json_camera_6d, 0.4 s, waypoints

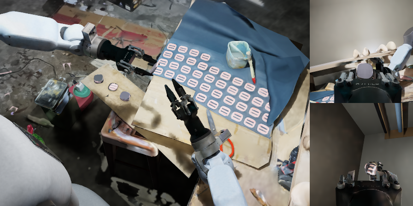R 48 -57 866, -50 -86 3, -33 22 92, 58. L -5 -110 887, 89 37 -26, -45 81 -37, 44. Camera 963, 0 -56 -83
{"right": {"position": [0.048, -0.057, 0.866], "rotation": [0.801, -0.451, 0.393, -0.326, 0.221, 0.919], "gripper": 0.058}, "left": {"position": [-0.005, -0.110, 0.887], "rotation": [-0.073, -0.443, -0.894, -0.449, 0.815, -0.367], "gripper": 0.044}}

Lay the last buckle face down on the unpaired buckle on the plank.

{"right": {"position": [0.056, -0.048, 0.866], "rotation": [0.805, -0.446, 0.391, -0.328, 0.215, 0.920], "gripper": 0.058}, "left": {"position": [-0.047, -0.118, 0.931], "rotation": [0.073, -0.406, -0.911, -0.440, 0.806, -0.395], "gripper": 0.027}}
